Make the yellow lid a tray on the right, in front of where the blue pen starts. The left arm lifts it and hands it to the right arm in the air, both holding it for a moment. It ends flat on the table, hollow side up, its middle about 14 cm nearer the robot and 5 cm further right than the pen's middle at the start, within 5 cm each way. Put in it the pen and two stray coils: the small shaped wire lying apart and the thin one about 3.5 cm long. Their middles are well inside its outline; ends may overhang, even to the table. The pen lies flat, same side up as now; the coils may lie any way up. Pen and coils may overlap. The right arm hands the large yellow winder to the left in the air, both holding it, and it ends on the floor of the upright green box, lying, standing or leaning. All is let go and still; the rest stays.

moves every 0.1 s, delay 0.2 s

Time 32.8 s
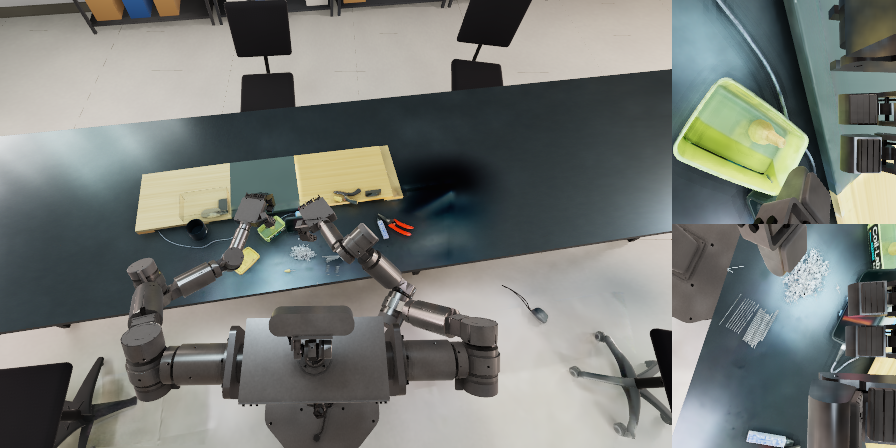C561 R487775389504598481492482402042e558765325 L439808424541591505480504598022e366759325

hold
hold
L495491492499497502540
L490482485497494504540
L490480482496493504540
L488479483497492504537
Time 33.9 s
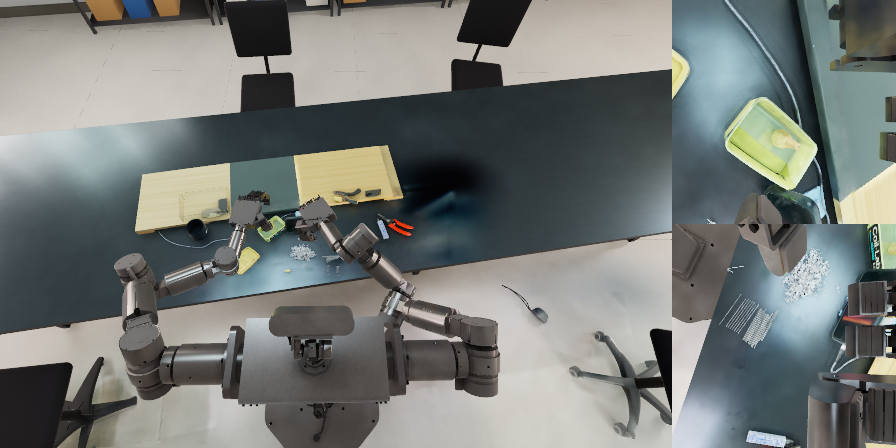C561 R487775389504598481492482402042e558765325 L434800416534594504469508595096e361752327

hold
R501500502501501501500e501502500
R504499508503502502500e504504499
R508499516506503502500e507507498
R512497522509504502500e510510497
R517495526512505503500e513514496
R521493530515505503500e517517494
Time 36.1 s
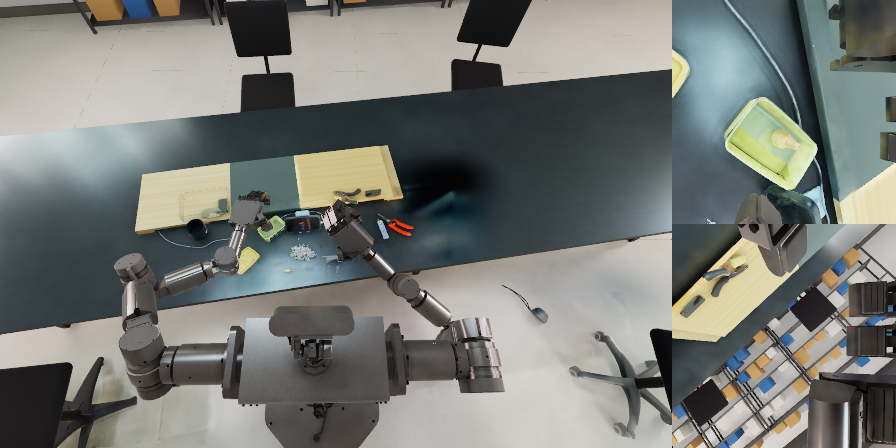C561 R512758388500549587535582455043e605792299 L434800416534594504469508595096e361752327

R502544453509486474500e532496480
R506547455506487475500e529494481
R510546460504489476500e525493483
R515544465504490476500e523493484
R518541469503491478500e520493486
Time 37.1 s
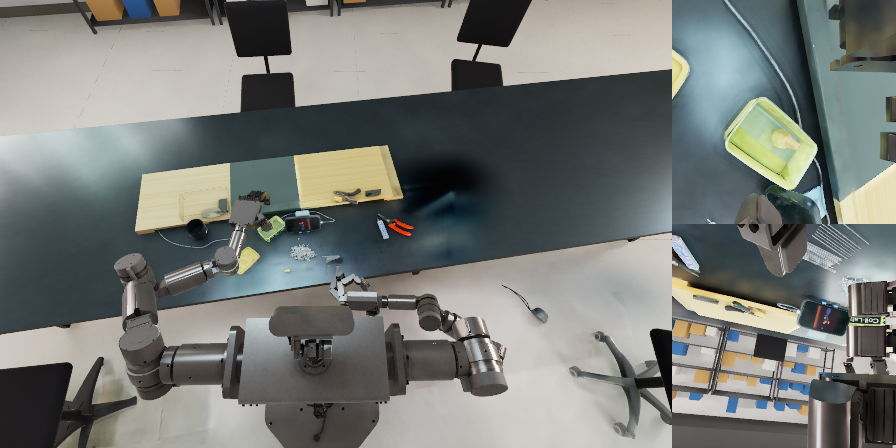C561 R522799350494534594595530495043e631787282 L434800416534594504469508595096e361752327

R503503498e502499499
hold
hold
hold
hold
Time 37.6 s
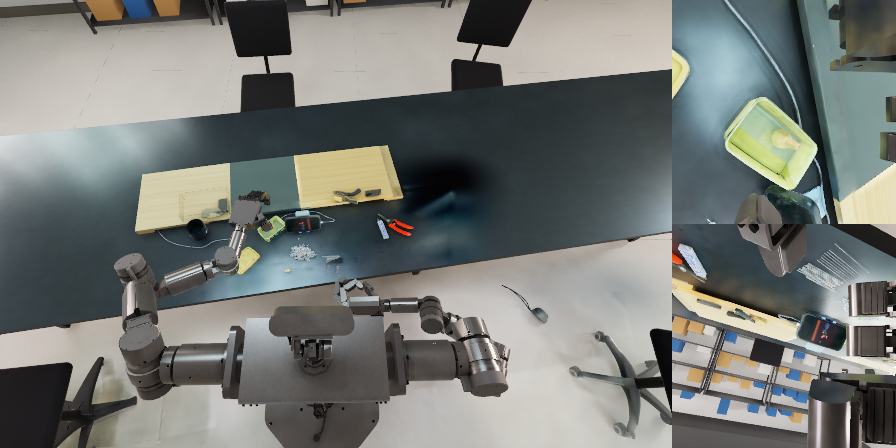C561 R525803347495534594597524497043e633786280 L434800416534594504469508595096e361753326

L500500499501499501500e501503499
L500501496502497503500e505509498
L501501493503495505500e509515496
L500502488503493507500e513522494
L497501484503490508500e516527490
L491501480502486509500e520531487
L484502474500483510500e522533483
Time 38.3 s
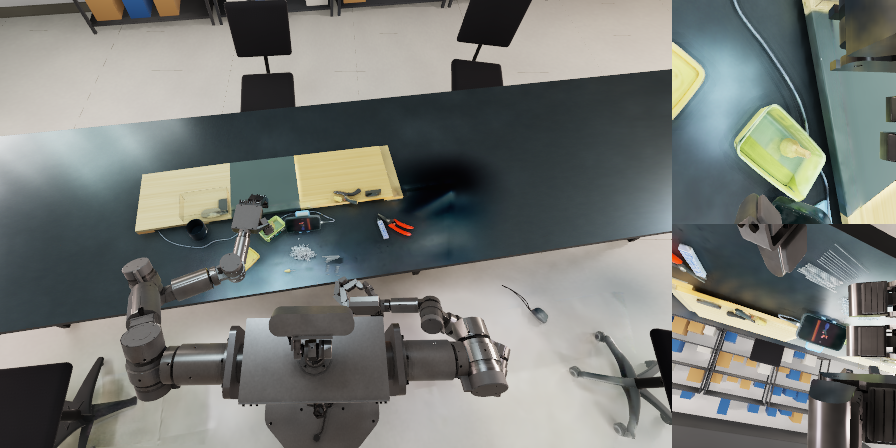C561 R525803347495534594597524497043e633786280 L434801412524597509461501592097e365759324

L477504468497482509500e522532480
L472507462494480508500e522531477
L468510458491479507500e522528477
L468512454489480506500e522525475
L471513454488482505500e519521477
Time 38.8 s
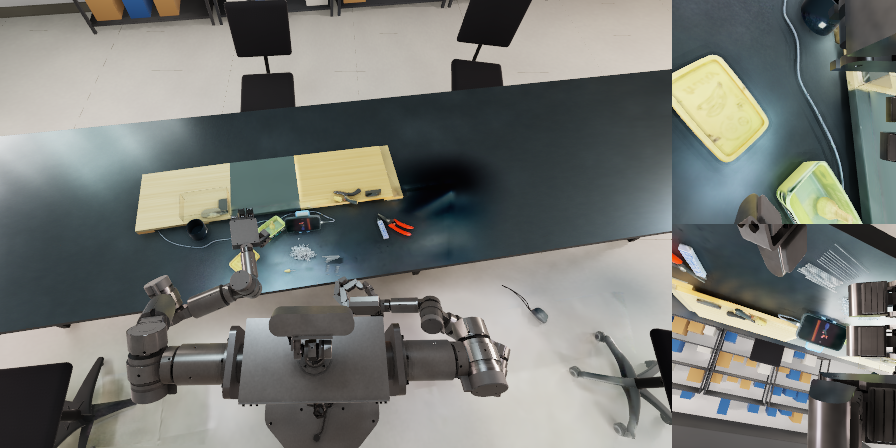C561 R525803347495534594597524497043e633786280 L422803396502600508434495575097e376775315

L475513457488484504500e517516480
L482510466491488502500e512511485
L490506478494493501500e507507490
L496502491497497500500e503503496
L499500498
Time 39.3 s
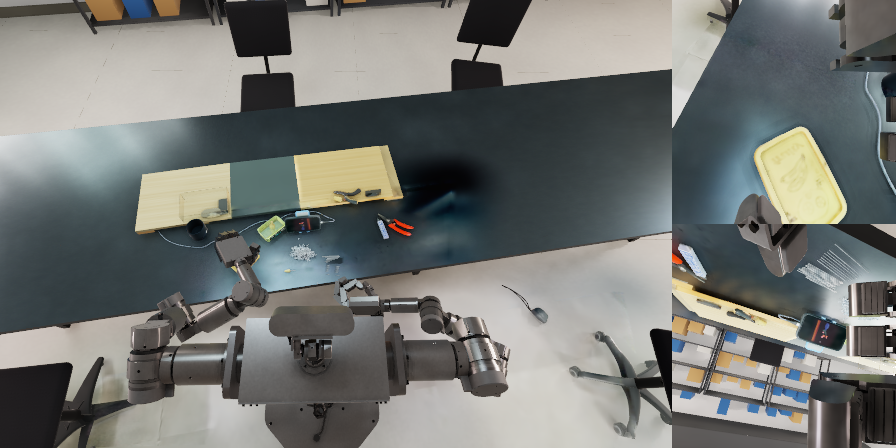C561 R525803347495534594597524497043e633786280 L409809375494599488416501554097e384784305

hold
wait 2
L497515498500500501500e496503493
L492543496500501501500e488507482
L490549494500502500500e487507480
L494526494e492504489
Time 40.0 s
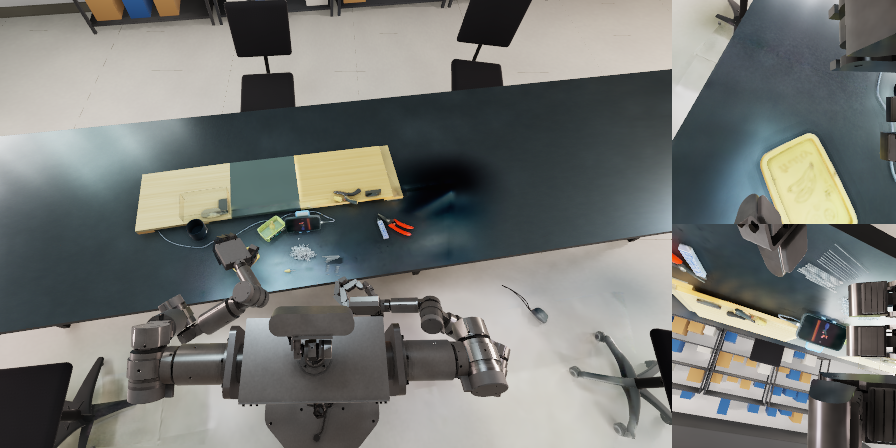C561 R525803347495534594597524497043e633786280 L408813374495599488415502552097e385785303

L498506498
hold
hold
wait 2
R500500500500500500540 L500500500500500500495
R500500500500500499540 L500502500500500500495
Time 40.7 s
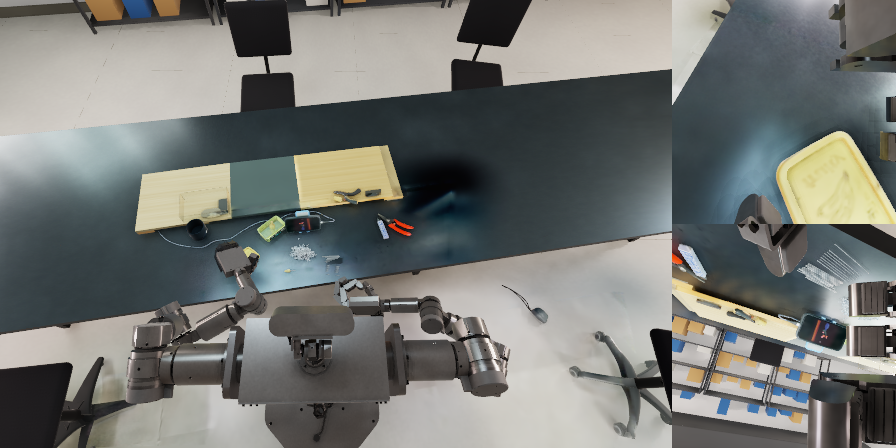C561 R525803347495534594597524497043e633786280 L406824372494599487416502554097e381787298

R500500500500500500534 L500502500
R500500500500500500519 L500502500
R500499500500500500508 L500502501
L500502501
Re494504495 L500502500
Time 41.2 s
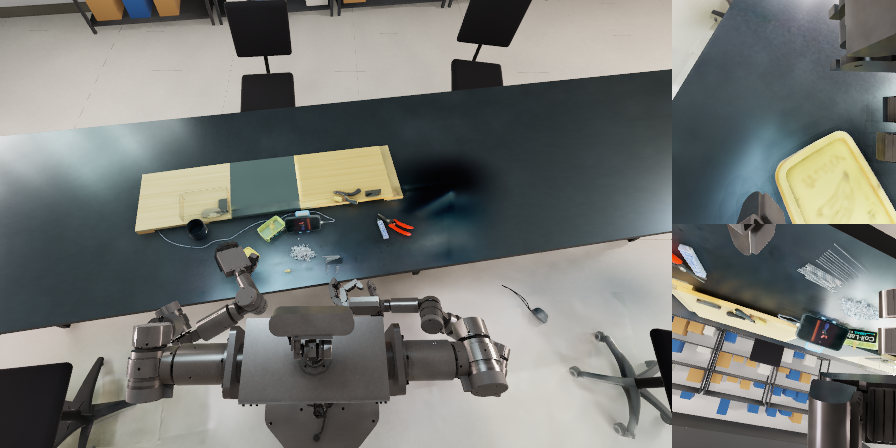C561 R525803347495534594597524497096e633786280 L406824372494599487416502554091e381787298

Re493504495 L500502500
L500502500
L500502500
L500503500
L500503500
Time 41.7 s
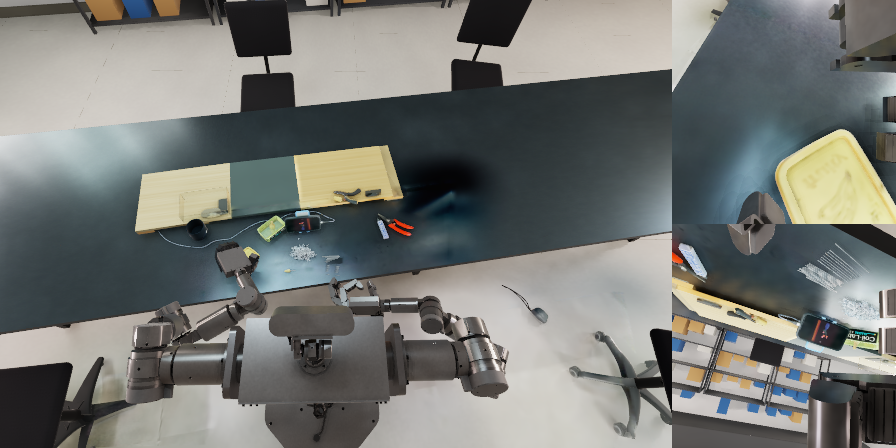C561 R525803347495534594597523497097e632787279 L406825372494599487416502554091e382787298

hold
hold
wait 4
L500502500
hold
hold
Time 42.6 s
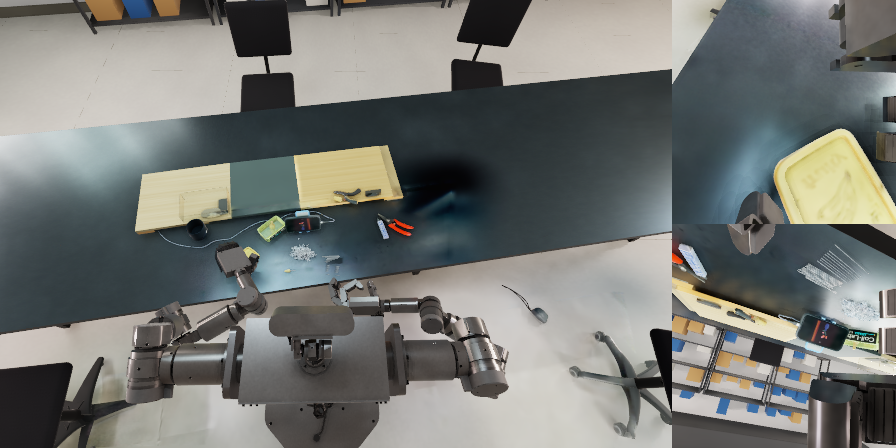C561 R525803347495534594597523497097e632787279 L406826373494599488416501554092e382787298

hold
hold
L500501500500500500490
L500502500500500500490
L500502500500500500483
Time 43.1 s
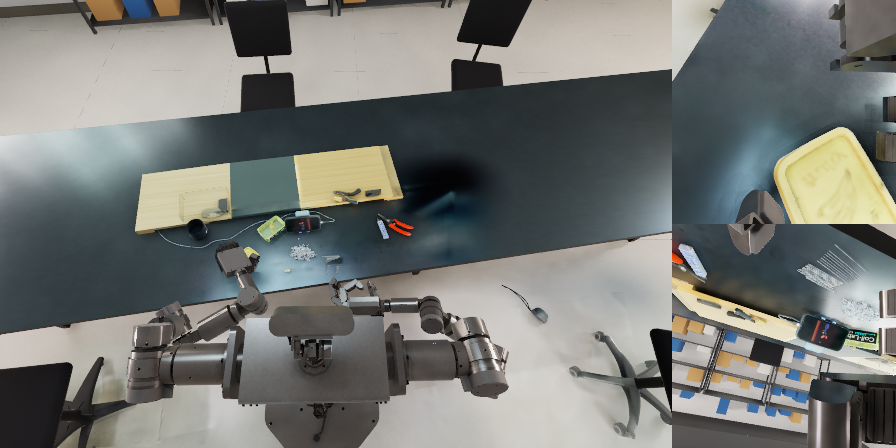C561 R525803347495534594597523497097e632787279 L406826373494599488416502554086e382787298

L500501500500500500482
hold
L500500500500500500505
hold
L500500500500500500505
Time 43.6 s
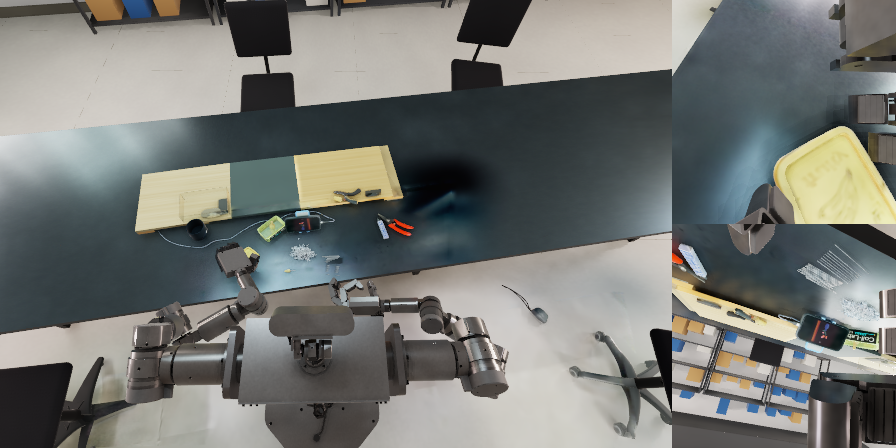C561 R525803347495534594597523497097e632787279 L406827373494599488416501554066e382787298

L500500500500500500505
hold
L500494500
L500488500
L500483500
L500480500
L506485501500507500500
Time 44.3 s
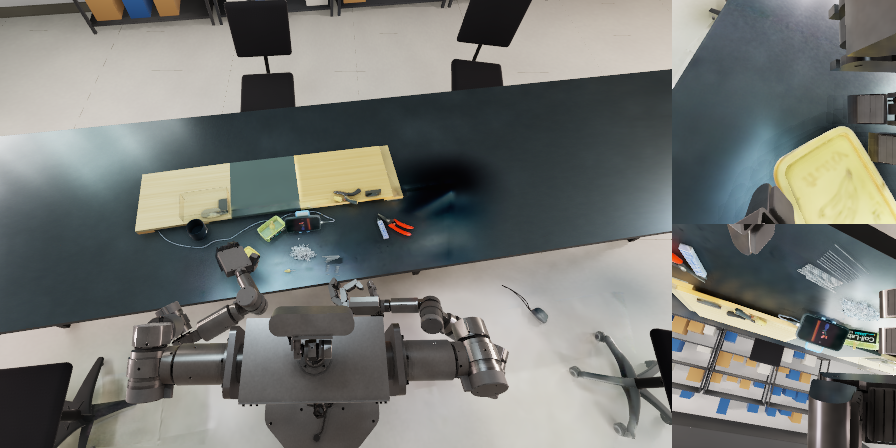C561 R525803347495534594597523497097e632787279 L407824373494599488416502555066e381787298

L511489501500515500500
L513491501500517500500
L512491501500517500500
L512491501500517500500
L512491501501517500500
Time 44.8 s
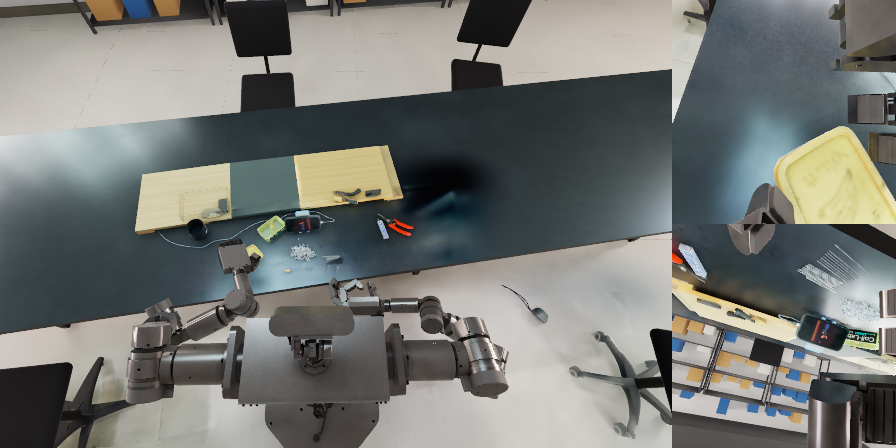C561 R525803347495534594597523497097e632787279 L411817373492599489428502570066e373784300

L513491501501517500500
L512492501500517500500
L512491501500517500500
L512491501500517500500
L512491501500517500500
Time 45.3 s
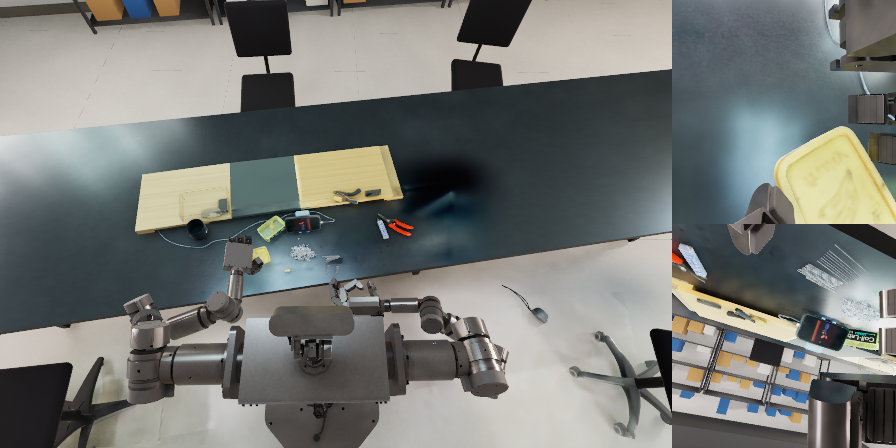C561 R525803347495534594597523497097e632787279 L417812374489599493454502589066e360777302

L512491501500516500500
L512490502500517501500
L512490502501517501500
L512490501501517500500
L512491501500517500500
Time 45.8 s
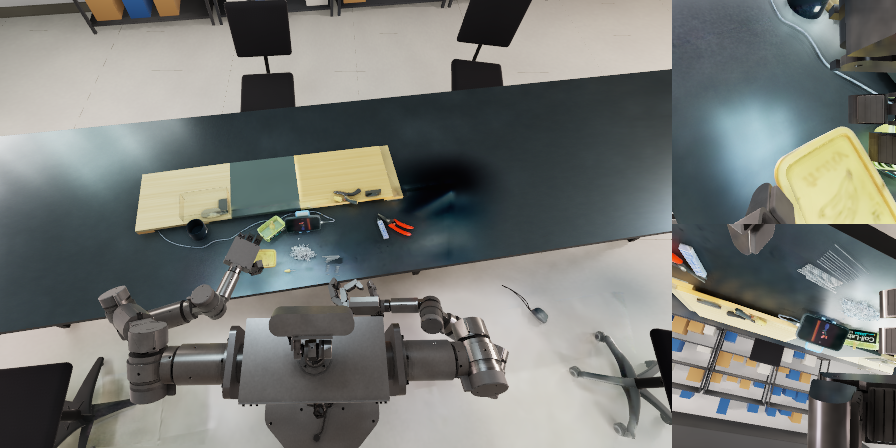C561 R525803347495534594597523497097e632787279 L425807375487599496485502599066e348765305

L506495501500509500500
L500498501
hold
hold
hold
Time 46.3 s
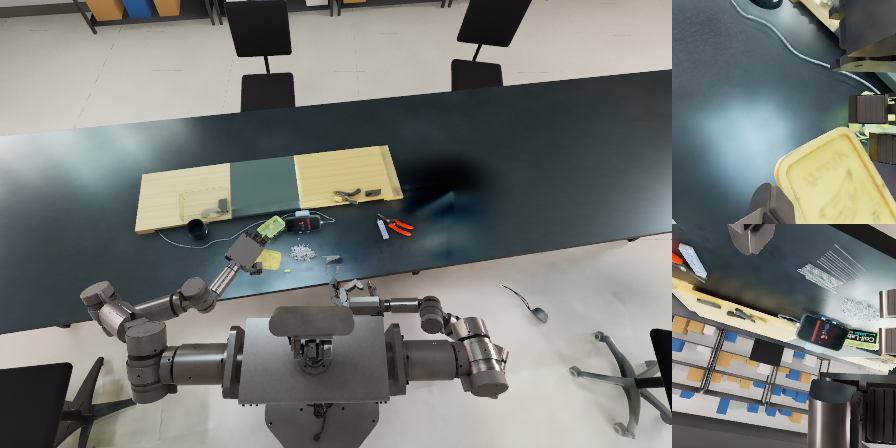C561 R525803347495534594597523497097e632787279 L429804375487599499503501600066e342757306

L502499501e500499501
L506498503501503499500e500499502
L510497506502505498500e500498502
L514495509503507498500e501497504
L518494511503509498500e502497506
L522493511503511497500e502496506
L523493510504513497500e502495507
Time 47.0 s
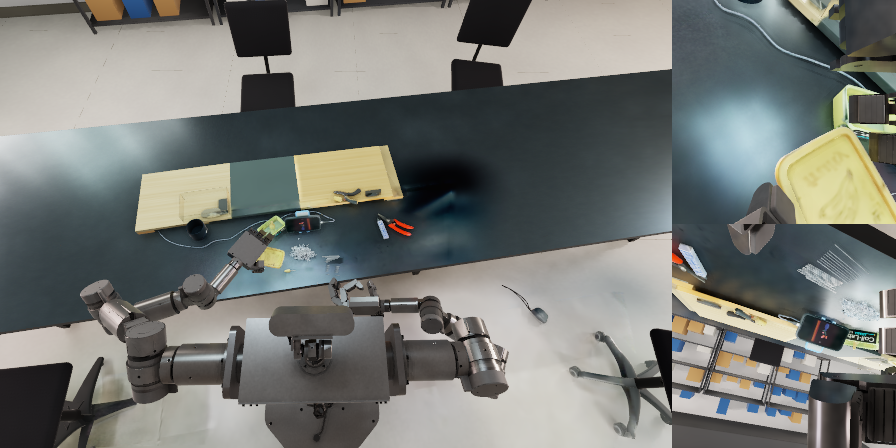C561 R525803347495534594597523497097e632787279 L433803378489599503511498599065e342756307

L523494508504514498500e503495508
L522495507503515499500e503494508
L521497504502516499500e503494509
L519498501501516499500e503493509
L515499498501516500500e503493508
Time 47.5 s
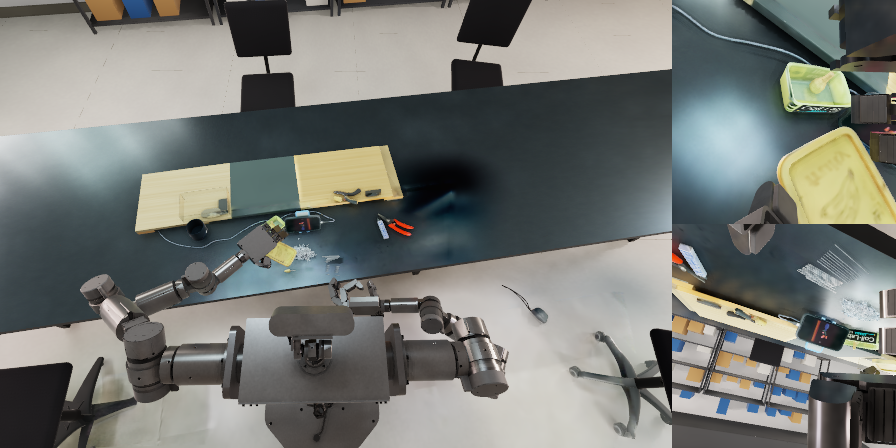C561 R525803347495534594597523497097e632787279 L445801382495599510535492593065e343753311

L512501496500517501500e503493508
L508503495500516503500e503493508
L505504493499515503500e503492508
L502505491497513503500e503493507
L499505492497511503500e502494506
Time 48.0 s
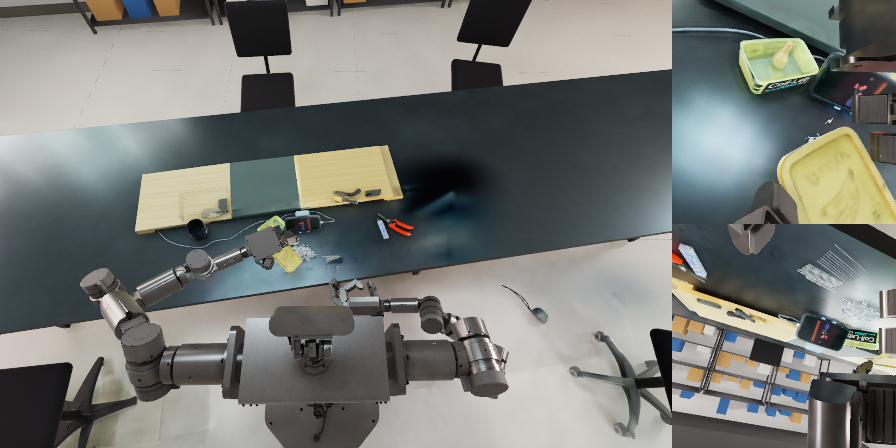C561 R525803347495534594597523497097e632787279 L452802381496599511562494578065e345750315

L497504493499510503500e502495505
L497503494498508502500e502495504
L497503495498506502500e502497503
L498502497499504501500e501498502
Le500499501
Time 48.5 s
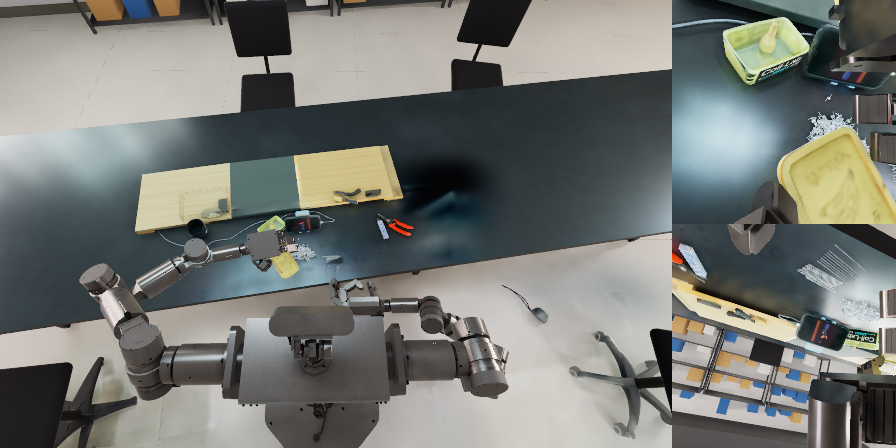C561 R525803347495534594597523497097e632787279 L451804377494600507575500566065e346747318

hold
hold
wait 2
R498502501e498501501
R493508503500498499500e493504505
R486515506500496497500e485507511
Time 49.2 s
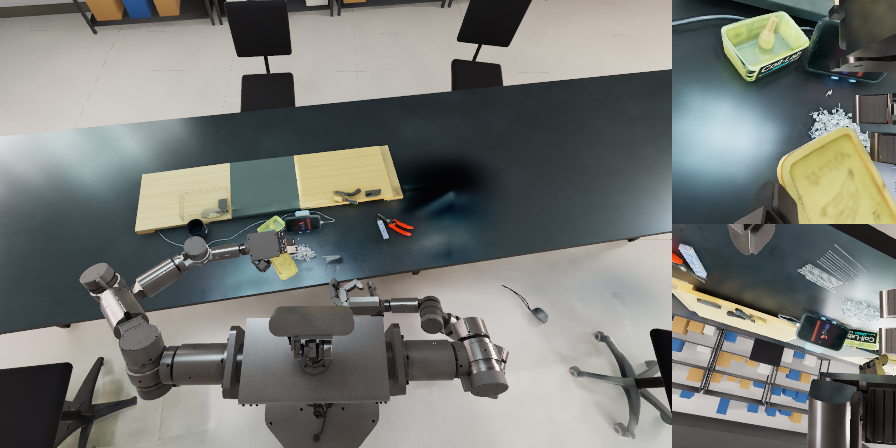C561 R525803347495534594597523497097e631788280 L451804376493600507577501564065e346747318

R478520509500495496500e477509518
R471521511500493497500e472510522
R464521511500491497500e466509527
R457516511499489498500e461506533
R454511510499487499500e459502535
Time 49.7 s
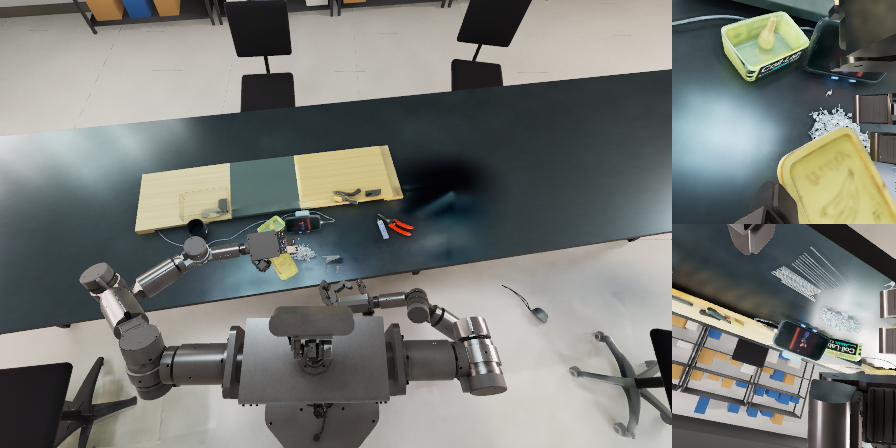C561 R514813351487534593598518507097e620791287 L451804376493600507577501564065e346747318

R449502508499486500500e456497537
R448495504498486502500e456493537
R450488500499486503500e459489534
R452482497499486503500e461485532
R459480494499487503500e466484526
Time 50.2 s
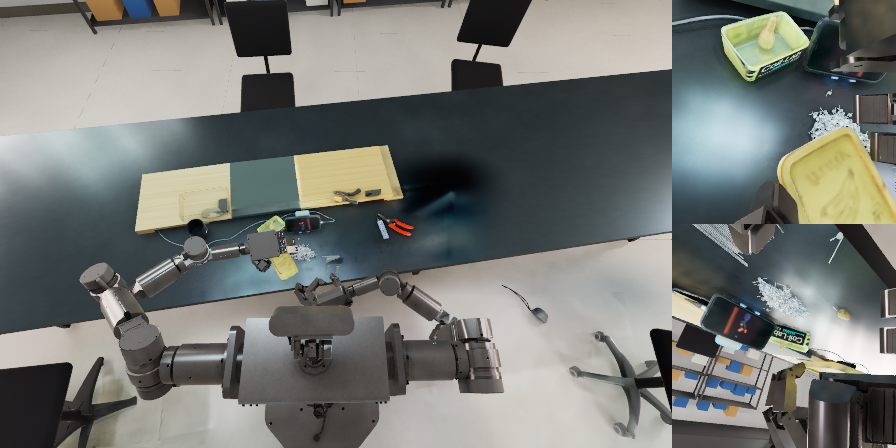C561 R488816354465536587593518531097e598790305 L451804376493600507577501564065e346746318

R465480493499489503500e471485521
R475483493499492503500e479488515
R485489495499495502500e488492509
R495496499e496497504
hold
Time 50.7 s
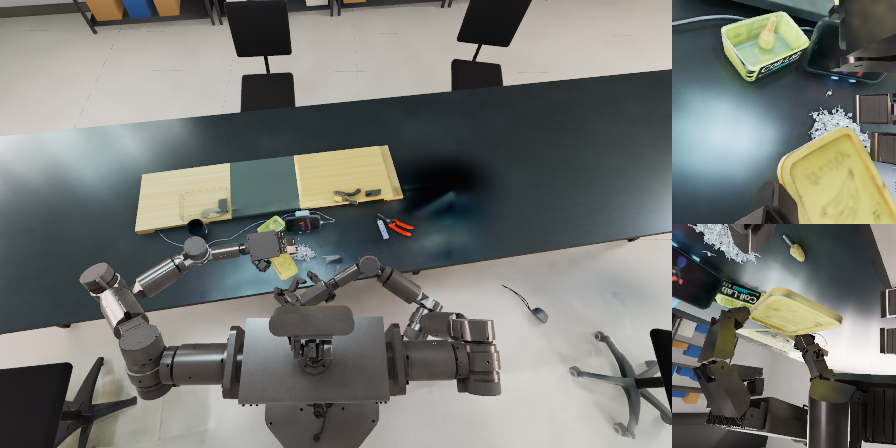C561 R470807351447535577585523548098e583783316 L451804376493600507577501564065e346746318

hold
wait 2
R496499506e495497503
R488497519500501500500e484488511
R482494526500502501500e478481517
R484493520e481482514
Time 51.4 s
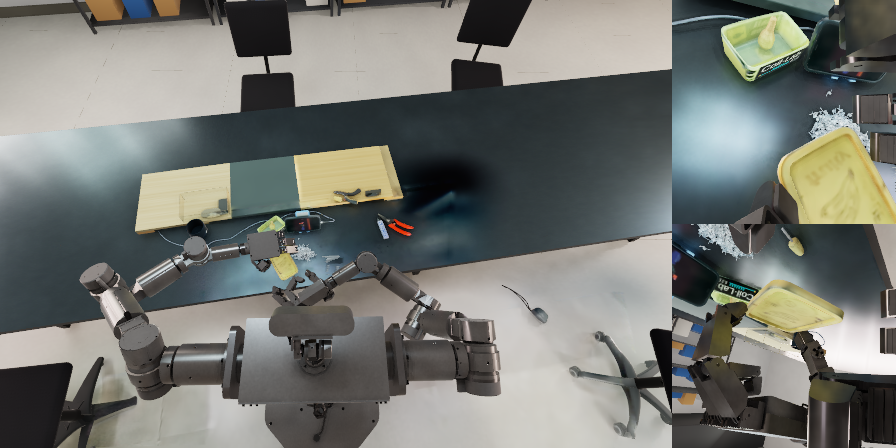C561 R468807353446535577584523549098e580782318 L451804376493600507577501564065e346746318

R493496509e490491506
R498498502
hold
hold
hold
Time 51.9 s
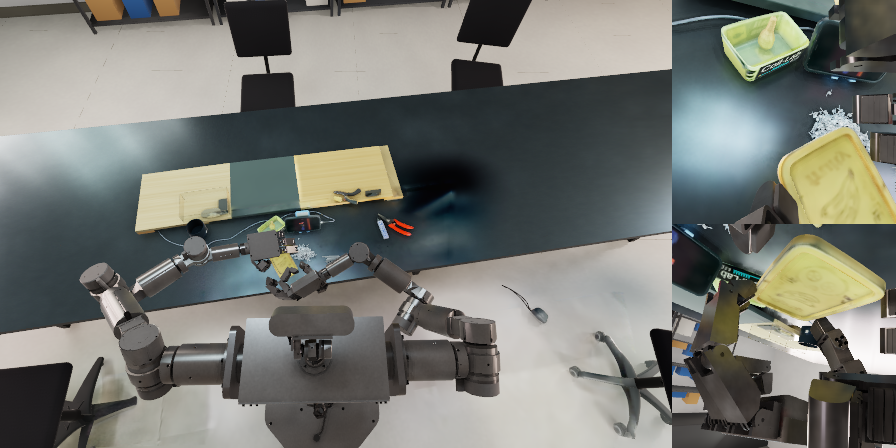C561 R463804359447534577585524548098e574776323 L451804376493600507577501564065e346746318

hold
R500500500499500500466
R500500500499500500466
R500500500500500500508
hold
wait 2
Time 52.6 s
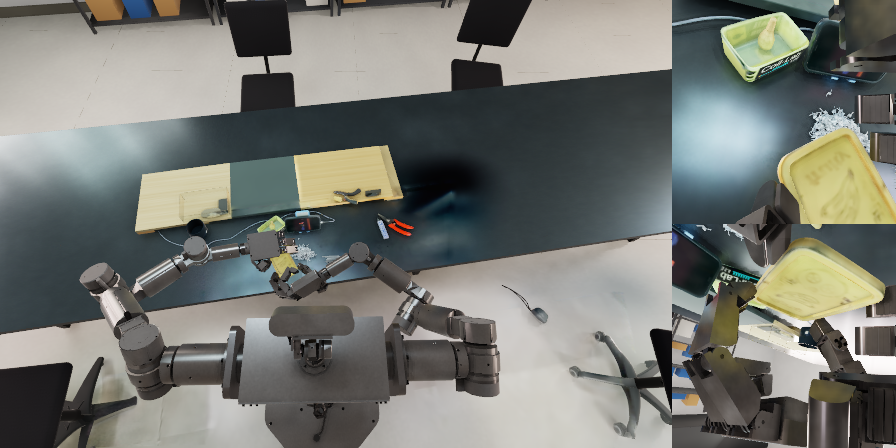C561 R463805359447535577585524547067e574776323 L451804377493600507577501564064e346746318

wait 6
L500500500500500500536
L500500500500500500536
L500500500500500500514
hold
hold
hold
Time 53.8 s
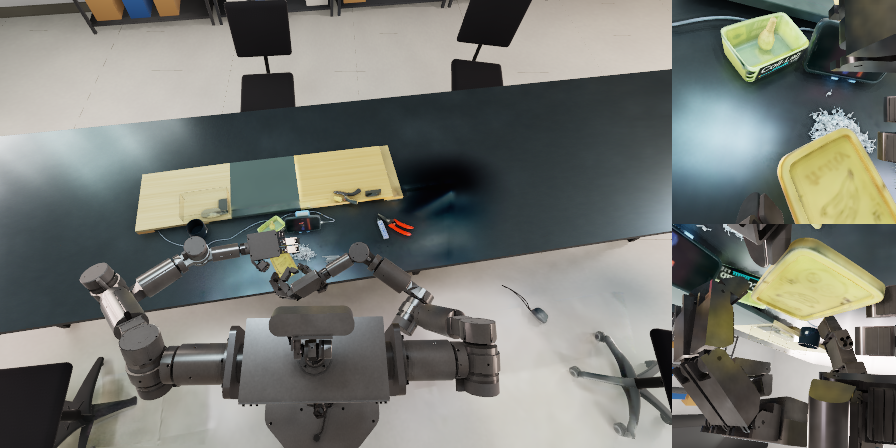C561 R463805359447535577585524547067e574776323 L451804377493600507577501564093e346746319

L497480506
L494460511
L496471509
L498492503
hold
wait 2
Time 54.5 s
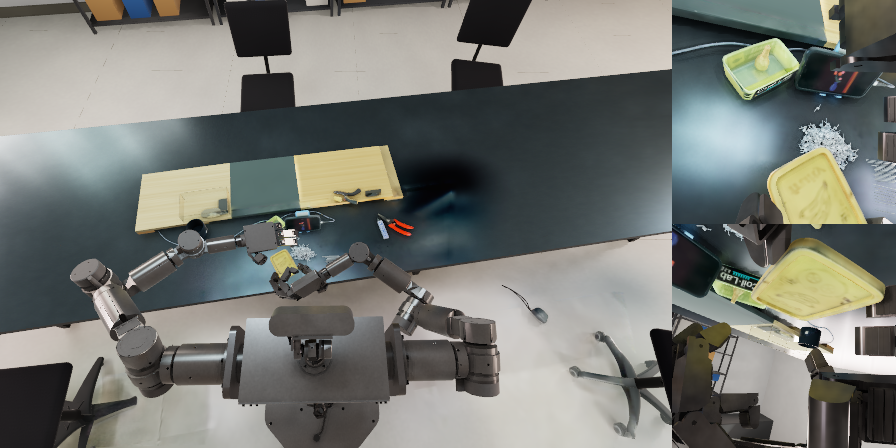C561 R463805359447535577585524547067e574776323 L450794379494600507577501564093e345739320

hold
L495490505500500500460
L490480510500500500460
L493486508501499500472
L498496503501500500460
L500500500500500500510
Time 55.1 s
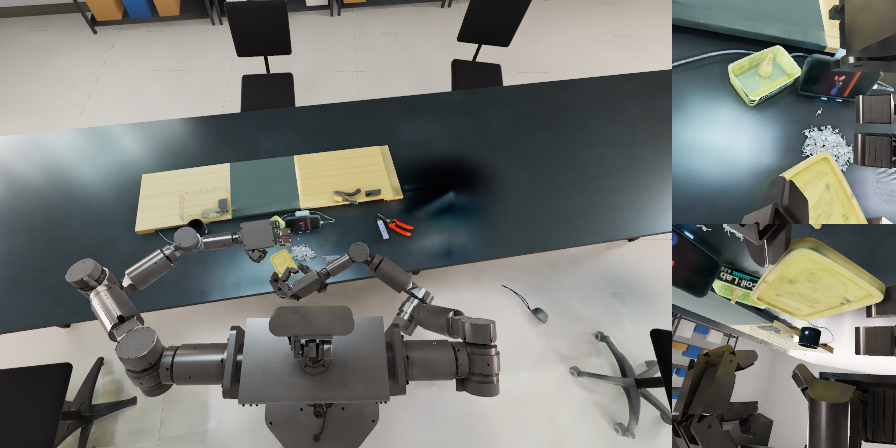C561 R463805359447535577585524547067e574776323 L447790381493600507577501564025e344737320

hold
hold
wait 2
R504503498e503503497
R515512493e513513489
R529522485500501501500e525524478
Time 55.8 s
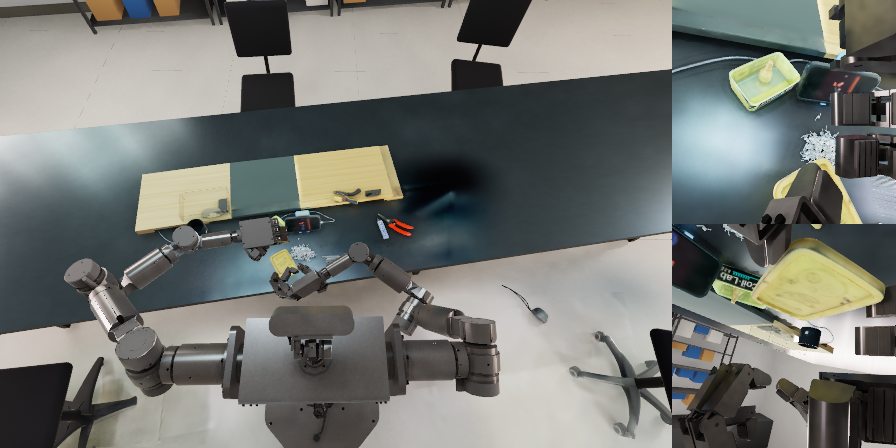C561 R463805359447535577585524548067e575777321 L447789381493599507577501564009e344736320

R540530475501501501500e536532466
R547532465e542532457
R550529457501500500500e545528451
R548523453e545521450
R541516455501499499500e538513456
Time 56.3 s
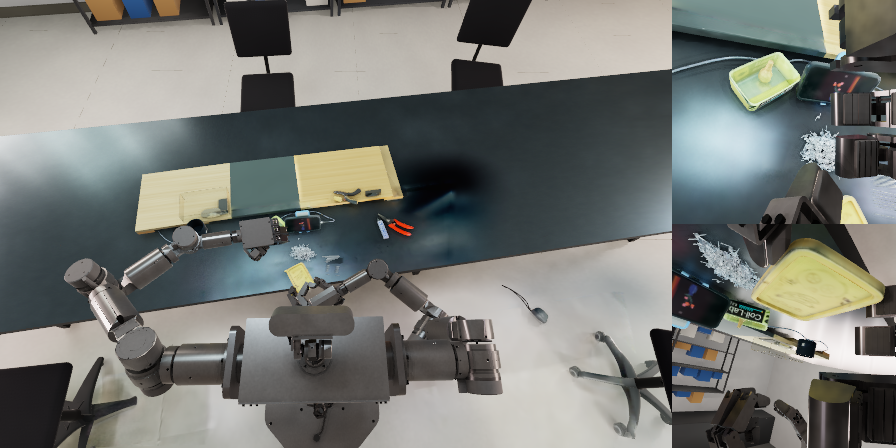C561 R482816347446533578584525547067e590789308 L447789381493599507577501564009e344736320

R531509463e529506466
R519504476501499500500e518503479
R508502491e506501492
R502500499
R500500500
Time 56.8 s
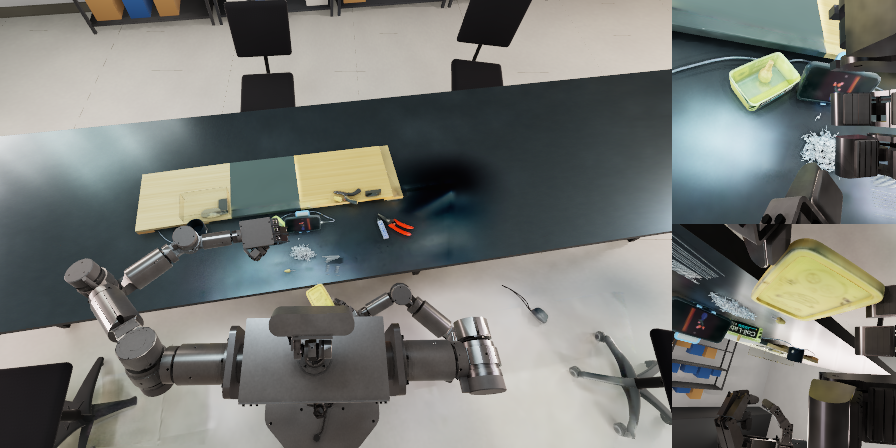C561 R499822329446531578584524549067e606795289 L447789381493599507577501564009e344736320

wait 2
R500511502e495501499
R500535503500500499500e484504492
R500551497e476505486
R499541492e480504488
R499518495e491501495
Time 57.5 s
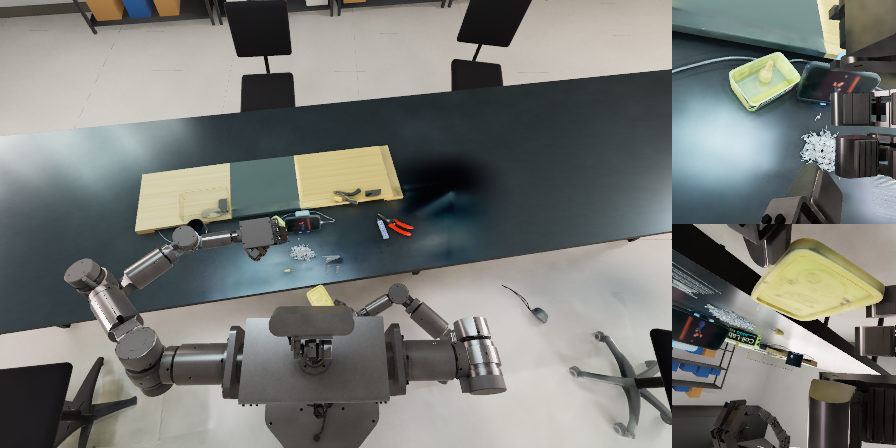C561 R499832330445530578584523550067e603796287 L447789381493599507577501564009e344736320

R499502499
hold
hold
hold
hold
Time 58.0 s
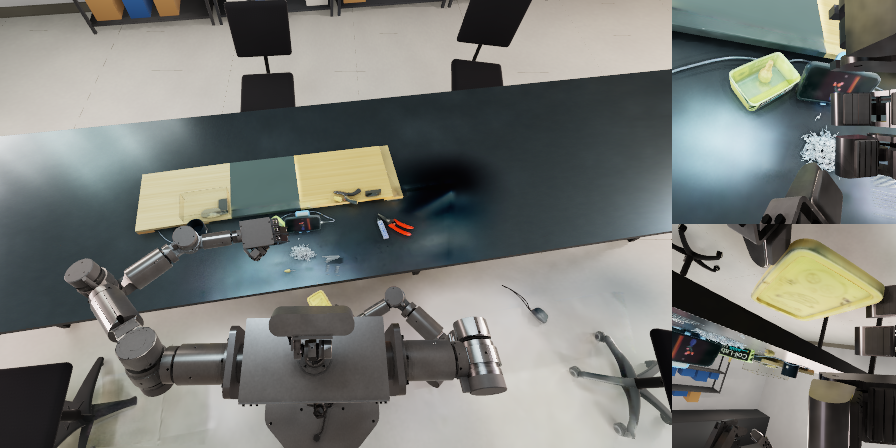C561 R499839328446531578584523549067e599796285 L447789381493599507577501564009e344736320

R498501514e495498513
R494499539e487493536
R493495544501500501500e485491540
R496494523e492495520
R499498505
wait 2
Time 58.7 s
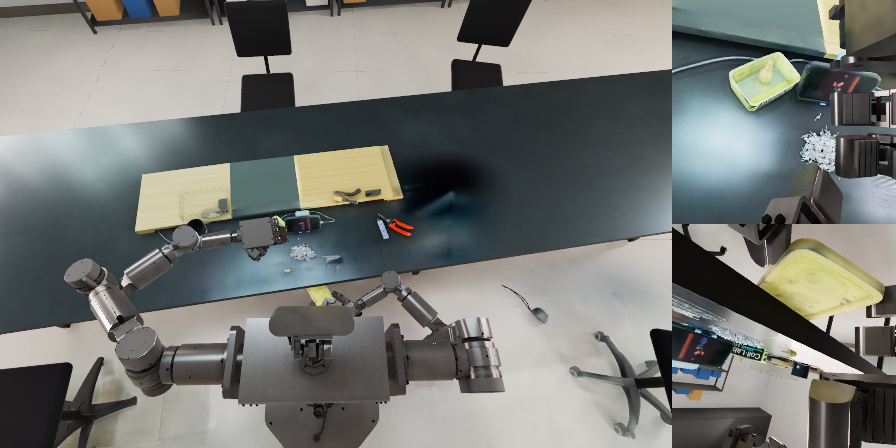C561 R497838342446530578584523549067e595794296 L447789381493599507577501564009e344736320

hold
L504501500e502500502
L514502498499499498500e506504504
L527503495498497495500e511509507
L538506492496495493500e516513510
L543510490494494492500e520516511
L546514486493492493500e524519511
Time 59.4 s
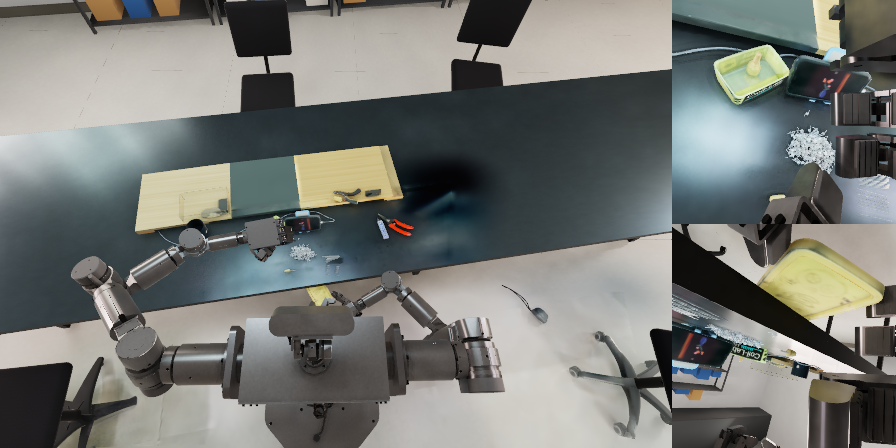C561 R497838342446530578584523549067e595794296 L455790381498600505574498567009e347739322

L548519479491491495500e527521510
L544522475490491497500e529522509
L539525469489492500500e530521507
L535528465489493503500e530520506
L529528461487494503500e529519503
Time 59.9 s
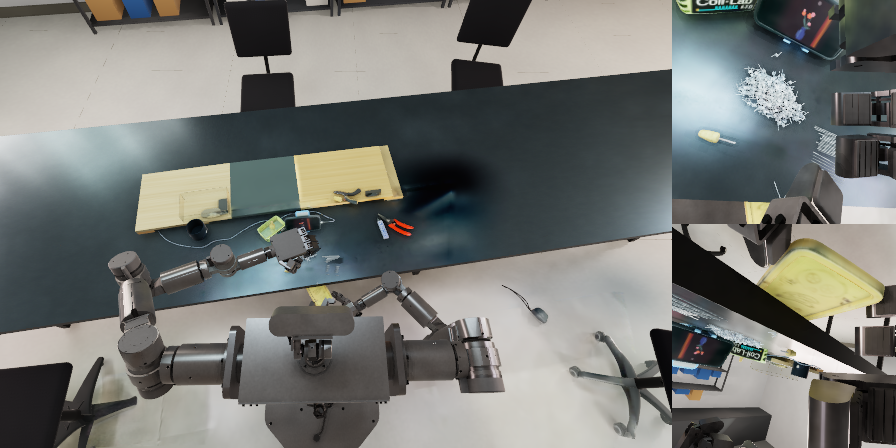C561 R497838342446530578584523549067e595794296 L479799371507599491563502577009e360749327

L522526462489495505500e525516501
L516522465491497506500e522513500
L511517472493498505500e517510500
L506510483496499503500e510506500
L502503493e503502500
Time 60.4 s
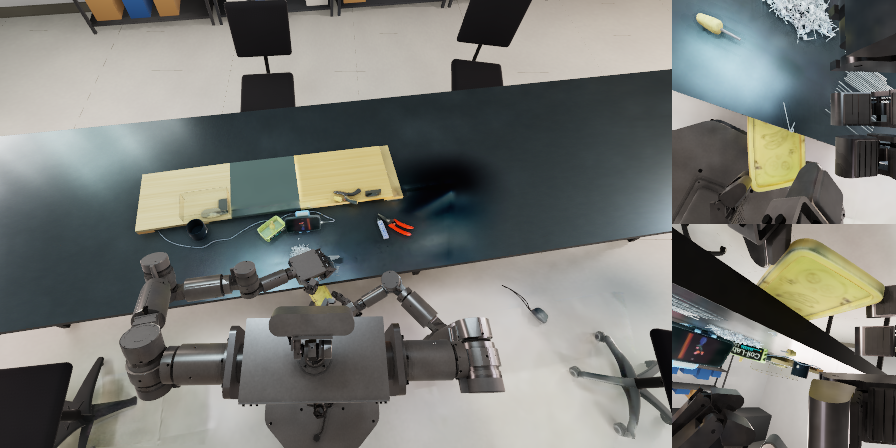C561 R497838342446530578584523549067e595794296 L491813353501596473555522581009e373758329

hold
hold
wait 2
L497512499e496510493
L488534494e490525479
L484540490e488527475
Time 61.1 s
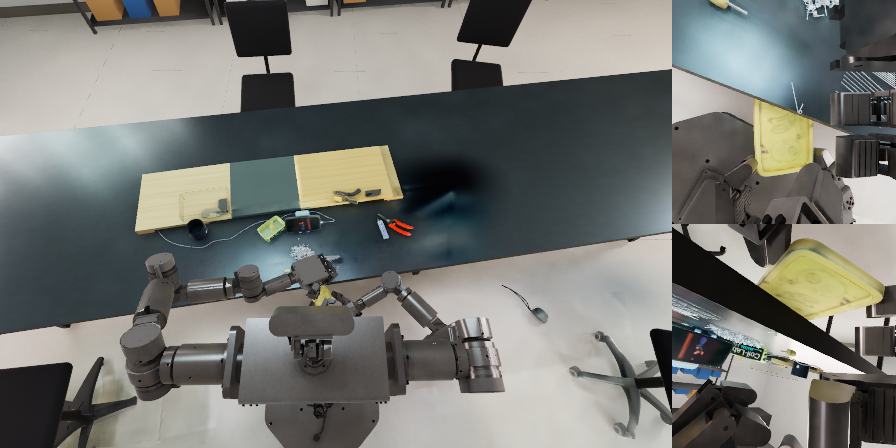C561 R497838342446530578584523549067e595794296 L493815349500596471554525580009e375760328

L491521493e493513487
L498505497
hold
hold
hold
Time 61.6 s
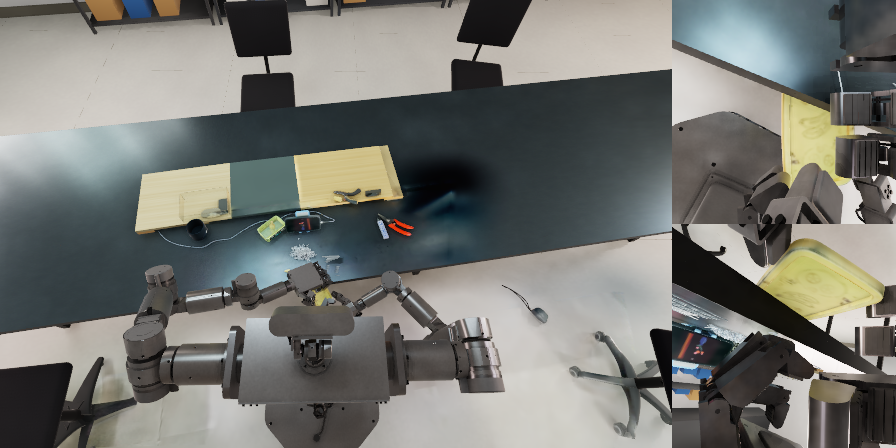C561 R497838342446530578584523549067e595794296 L488827346499595470554526580009e372767321

L500501500
L500502500
hold
L500502500
L500503500
hold
L500502500
L500502500
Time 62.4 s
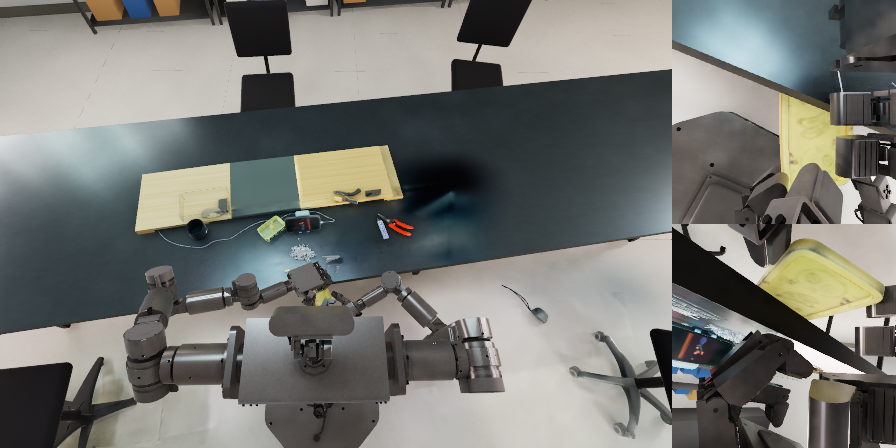C561 R497838342446530578584523549067e595794296 L488827347499596471554525580009e372768321

L500500500
L500500500
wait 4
L502500495
L505500489
L506501486
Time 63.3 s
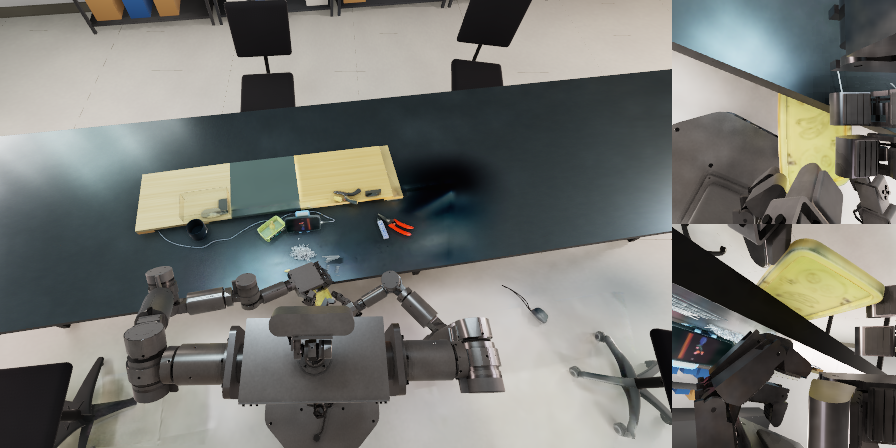C561 R497838342446530578584523549067e595794296 L488827347499596471554524580009e372768321

L505501488
L502493494
L501486498
L498472502
L495459505
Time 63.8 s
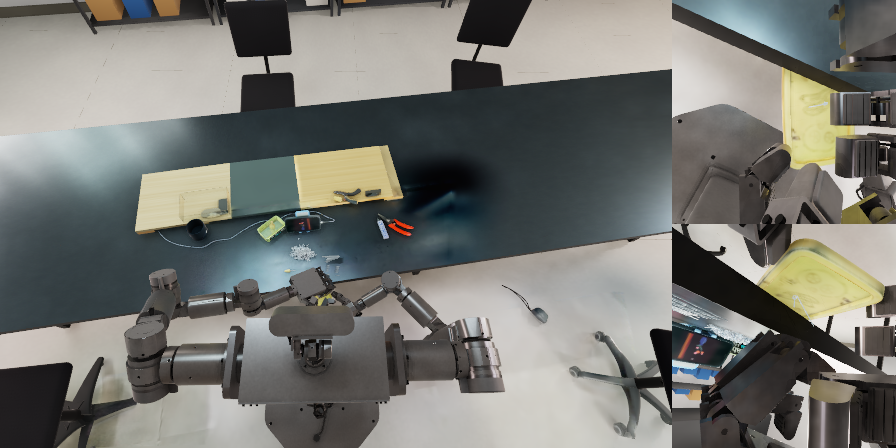C561 R497838342446530578584523549067e595794296 L490826341499596471554525580009e373769320

L496476504
L498495502
L499502499
hold
hold
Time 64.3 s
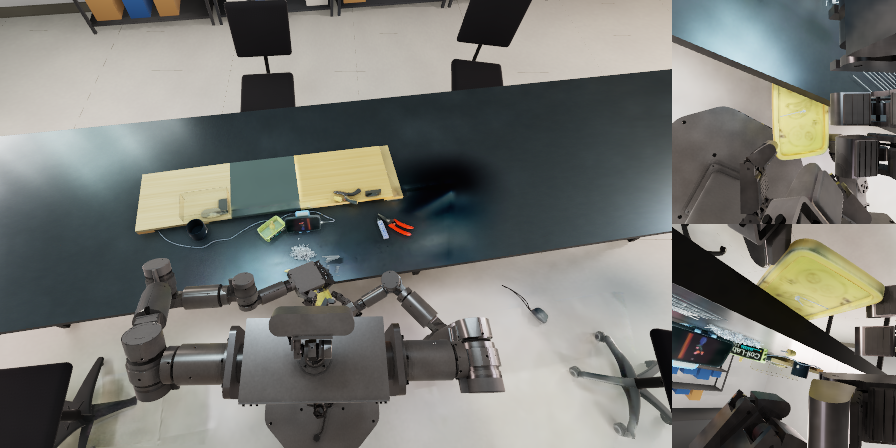C561 R497838342446530578584523549067e595794296 L490814342500596471554525580009e372762326

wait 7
L501499505501500499500e500499500
L504495517502499497500e500498502
L506491532504499494500e501496503
L507487544505499493500e501495504
L505486553507500493500e501494505
L500486555506502493500e501492506
